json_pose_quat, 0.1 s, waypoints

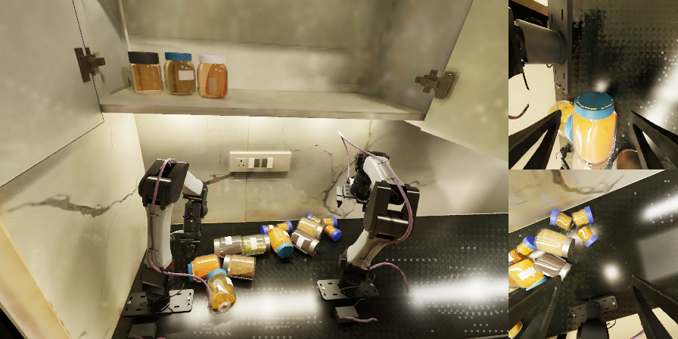R 221 -389 225, 23 -8 -97, -33 -94 0, 89. L 140 237 80, -63 4 -77, 77 12 -62, 89. Camera -455 107 758, 87 -13 -47, -11 -99 6
{"right": {"position": [0.221, -0.389, 0.225], "rotation": [0.022, 0.978, -0.168, 0.120], "gripper": 0.089}, "left": {"position": [0.140, 0.237, 0.080], "rotation": [0.264, -0.630, -0.700, 0.208], "gripper": 0.089}}

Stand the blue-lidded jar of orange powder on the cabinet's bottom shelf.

{"right": {"position": [0.221, -0.390, 0.224], "rotation": [0.019, 0.978, -0.168, 0.121], "gripper": 0.090}, "left": {"position": [0.115, 0.231, 0.056], "rotation": [0.282, -0.628, -0.696, 0.204], "gripper": 0.090}}
